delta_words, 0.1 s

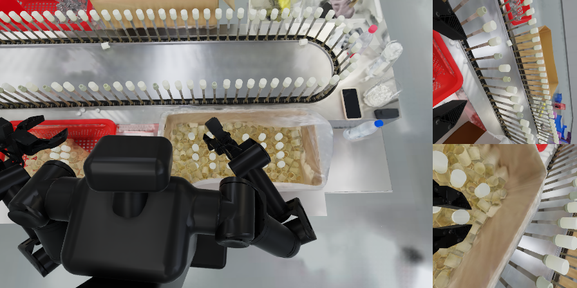R -27 1056 279, -38 80 47, 79 0 62, 27. L -595 910 287, 37 59 72, 89 0 -46, 103. Camera 1322, 0 98 22, 100 0 0

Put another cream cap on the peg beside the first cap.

R right 3 up 41 away 26 ccw 5 tipleft 1 close 11
